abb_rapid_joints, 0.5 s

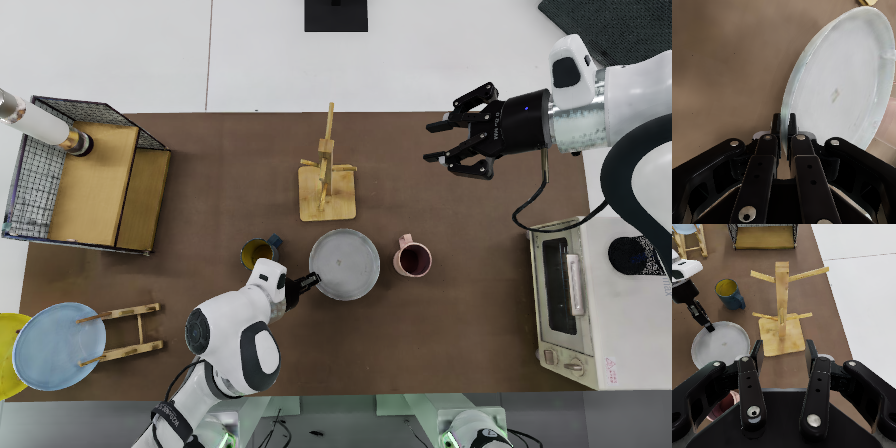R joints -18 22 31 -72 33 105 -76, 684 -155 397, 11 70 -71, 99 -14 1, 47. L joints -48 1 10 -141 -62 160 -6, 458 57 70, 22 -50 -84, 39 -74 54, 7. Camera 479 12 882, 15 -1 -99, -2 -100 1
T_ROB_R: MoveAbsJ [-18.2,21.6,31.2,-72.1,32.6,105.5,-75.8], vmax, fine, tool0;
T_ROB_R: g_MoveTo 47.5;
T_ROB_L: MoveAbsJ [-47.9,0.8,9.5,-140.6,-62.4,160.3,-6.3], vmax, fine, tool0;
T_ROB_L: g_MoveTo 7.5;

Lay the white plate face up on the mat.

T_ROB_R: g_MoveTo 47.9;
T_ROB_L: MoveAbsJ [-47.9,4.5,9.6,-139.2,-68.8,162.8,0.2], vmax, fine, tool0;
T_ROB_L: g_MoveTo 0.0;
